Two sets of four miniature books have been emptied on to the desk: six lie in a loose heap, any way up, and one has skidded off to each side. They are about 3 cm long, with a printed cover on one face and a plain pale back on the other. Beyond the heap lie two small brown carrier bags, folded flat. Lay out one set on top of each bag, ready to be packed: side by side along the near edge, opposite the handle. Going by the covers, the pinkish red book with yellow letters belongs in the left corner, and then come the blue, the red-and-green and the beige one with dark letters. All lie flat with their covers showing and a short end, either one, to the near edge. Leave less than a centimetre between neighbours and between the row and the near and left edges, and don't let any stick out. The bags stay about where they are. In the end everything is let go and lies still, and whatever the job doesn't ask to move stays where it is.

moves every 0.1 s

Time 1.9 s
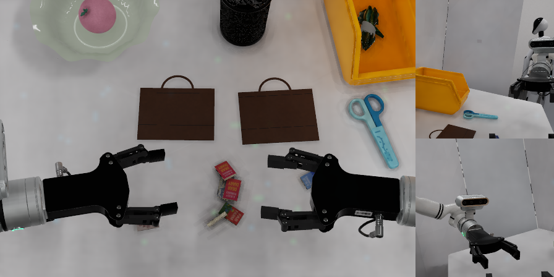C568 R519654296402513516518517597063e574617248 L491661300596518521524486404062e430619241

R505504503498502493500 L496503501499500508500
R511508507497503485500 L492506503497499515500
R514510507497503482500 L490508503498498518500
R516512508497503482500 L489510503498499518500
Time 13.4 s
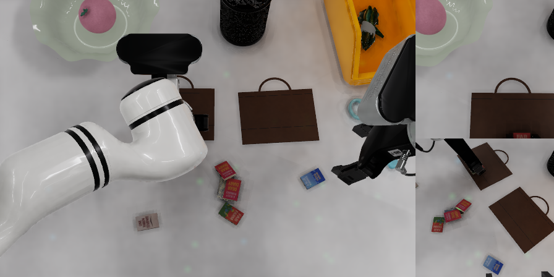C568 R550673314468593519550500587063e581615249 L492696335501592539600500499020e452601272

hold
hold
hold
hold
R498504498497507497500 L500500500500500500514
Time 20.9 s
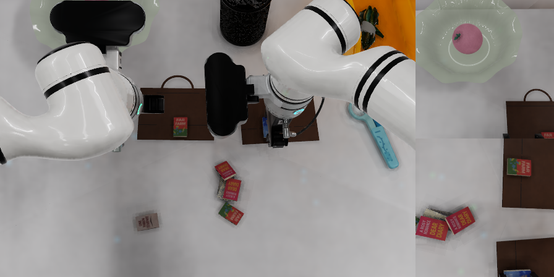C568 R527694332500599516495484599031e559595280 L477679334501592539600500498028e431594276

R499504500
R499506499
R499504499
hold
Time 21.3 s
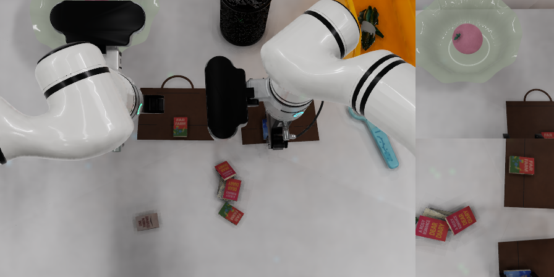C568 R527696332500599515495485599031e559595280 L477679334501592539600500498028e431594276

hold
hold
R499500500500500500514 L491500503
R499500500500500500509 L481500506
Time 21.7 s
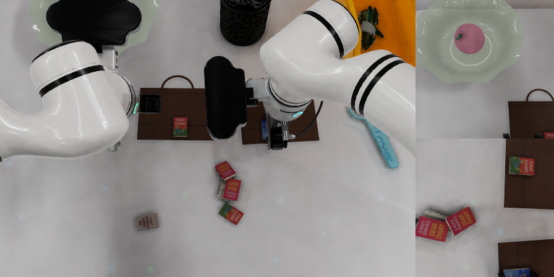C568 R527696332500599516495484599037e559595280 L475679335501592539600500498028e429594275

R500500500500500500505 L471500509
L468499510
L472499509
R500495500 L472499509
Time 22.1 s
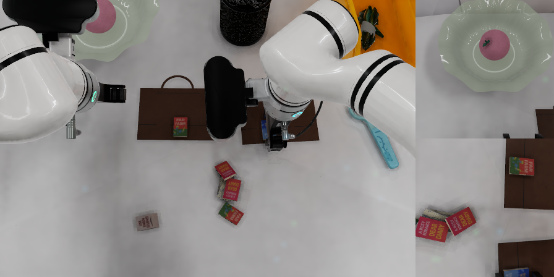C568 R527696332500599516495484599040e558595280 L464679338500592539600500499028e422592274

R500489500 L469500510
R502489501 L468500510e485500492
R494488492498499502500 L472500509e488501492
R483485482496498504500 L474501507
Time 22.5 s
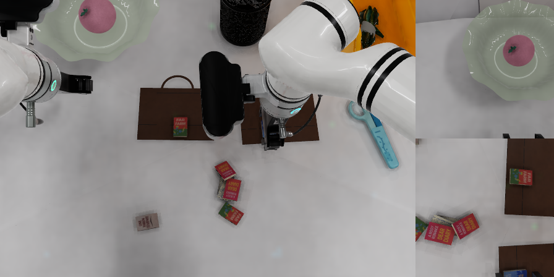C568 R523690329497599514493486599040e561595280 L451679342501592539600500498028e416592271

R482487483497498504500 L478500506
R482491483497498503500e505497502 L489499504
R479493479497498504500e502498502 L499499502
R475492477497497504500
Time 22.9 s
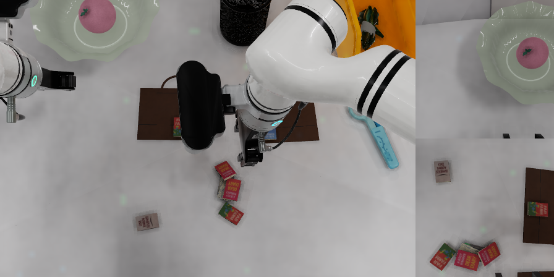C568 R514686321491599510491490599040e562594280 L447679343501592539600500499028e414591270

R485496485498498502500
R484498484497498502500
R478497479497498503500
R471496475497497504500
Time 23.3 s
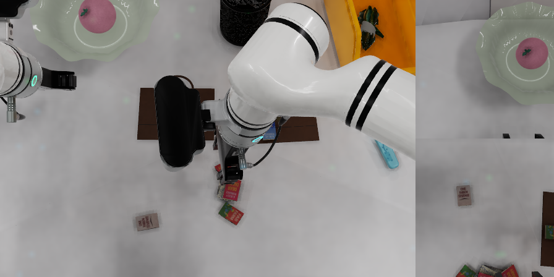C568 R506685314487599506488493599040e561595280 L447679343501592539600500499028e414591270

R482498483498498503500
R483499483497498503500
R479500480497498503500
R476499478497497503500
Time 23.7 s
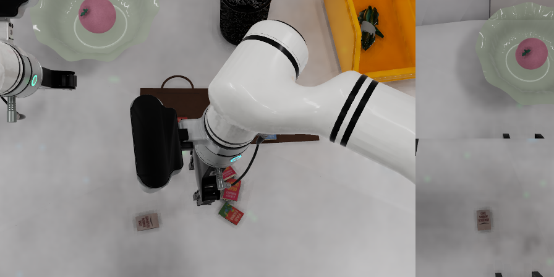C568 R497684306482598501485496599040e559596279 L447679343501592539600500499028e414591270

R481499483498497503500e494496502
R486502486498498502500e497495503
R489503492498499502500
R491503493498499502500
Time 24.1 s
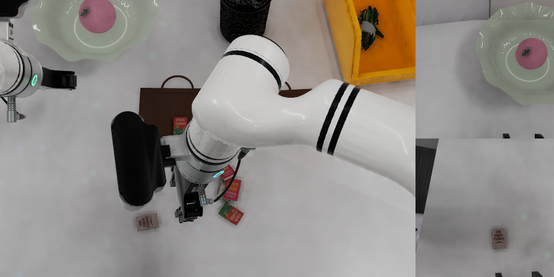C568 R492685301479598498482498598040e557596279 L447679343501592539600500499028e414591270

R492503493
R493502494499499502500
R494502495
R496502496e499494504
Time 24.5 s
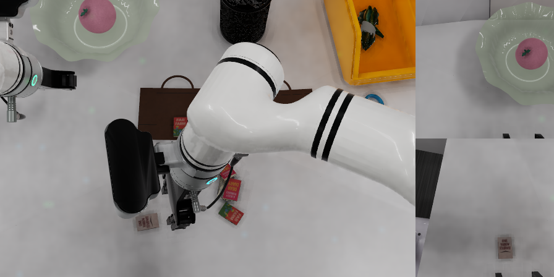C568 R489686298477597496481499598040e556596279 L447679343501592539600500499028e414591270

R495502496499500501500e499493505
R496500500
R497501499500500501500
R498501499
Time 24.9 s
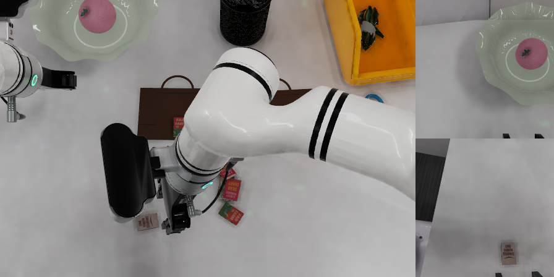C568 R487687297476597496481500598040e555595279 L447679343501592539600500499028e414591270

hold
hold
hold
R488508497500500500491
R475515494500500500491
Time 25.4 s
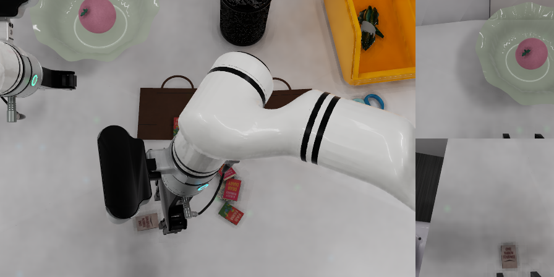C568 R485689297476597496482500598035e553596279 L447679343501592539600500499028e414591270

R478509494500499501495
R487509495
R493514499
R494513498e487497499
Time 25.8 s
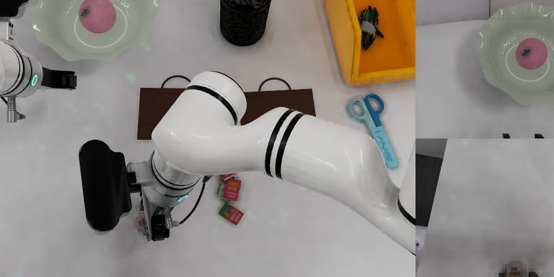C568 R480695295476597496481500598032e546597276 L447679343501592539600500499028e414591270

R495509498e491495501
R498505501
R499503501
R499502500500500499482
